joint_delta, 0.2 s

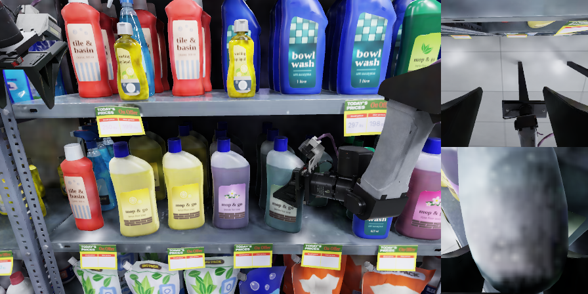R joints 10 127 45 73 -41 -5, 441 -136 -257, 61 78 -12, 79 -61 -1, 58. L joints 12 85 111 -88 5 11, 270 378 25, 48 2 -88, 0 -100 -2, 87. Camera -143 5 76, 94 5 -33, 4 -100 -2

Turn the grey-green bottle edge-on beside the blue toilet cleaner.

R513447436559647527459
